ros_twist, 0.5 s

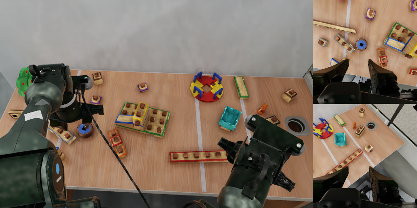R 135 -247 142, 37 -27 -89, -58 -81 0, 52. L 232 214 113, 8 6 -99, 20 -98 -4, 52. Camera -112 -31 712, 58 3 -81, 6 -100 0

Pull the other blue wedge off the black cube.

right_twist: {linear: {x: 0.000, y: 0.000, z: 0.000}, angular: {x: 0.00, y: 0.00, z: 0.00}}
right_gripper: {position: 0.053}
left_twist: {linear: {x: -0.034, y: 0.033, z: -0.007}, angular: {x: 0.05, y: -0.05, z: 0.70}}
left_gripper: {position: 0.053}
